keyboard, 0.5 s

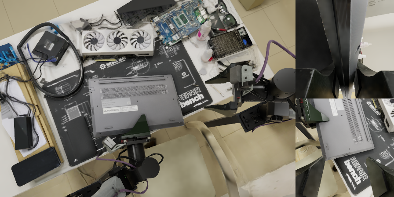R 186 603 129, -95 30 8, 10 6 99, 77. L -24 726 65, -17 16 97, 26 -94 21, 21. Camera 812, 0 98 19, 100 0 0

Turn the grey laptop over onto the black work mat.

R> a1 k1 L> d3 r4 s5 e1 j1 x21
